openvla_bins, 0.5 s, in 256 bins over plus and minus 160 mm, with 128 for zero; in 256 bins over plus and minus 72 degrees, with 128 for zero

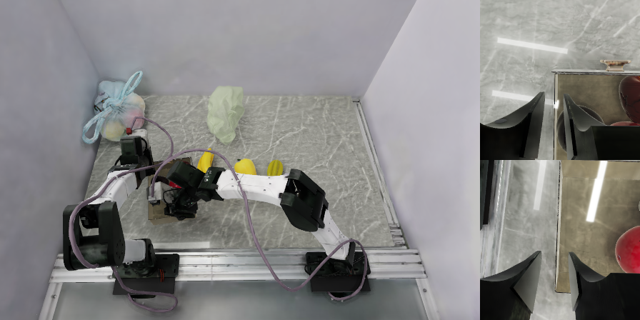R -200 173 904, -66 51 56, -21 -83 52, 31. L -337 25 995, -16 -20 97, 98 -15 13, 23. Camera 950, 2 -52 -85

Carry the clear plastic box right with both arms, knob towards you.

128 140 148 128 128 128 88 127 140 147 128 129 128 64
